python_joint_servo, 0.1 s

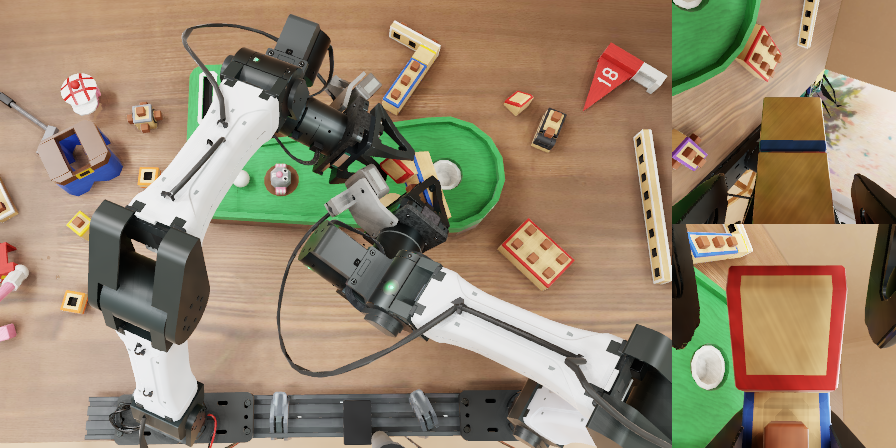R joints 57 87 54 -36 69 1, 292 -92 186, 85 -41 -34, 11 -50 86, 31. L joints -24 115 98 -63 61 -26, 321 -49 206, -27 -84 -46, 11 -51 86, 61. Camera 32 22 907, 28 1 -96, -1 -100 -1
right.servo_j([0.987, 1.523, 0.944, -0.627, 1.202, 0.020])
right.gripper.move(0.031)
left.servo_j([-0.420, 2.011, 1.718, -1.098, 1.070, -0.459])
left.gripper.move(0.061)

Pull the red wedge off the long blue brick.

right.servo_j([0.987, 1.522, 0.943, -0.627, 1.202, 0.020])
right.gripper.move(0.019)
left.servo_j([-0.419, 2.009, 1.709, -1.097, 1.066, -0.460])
left.gripper.move(0.060)
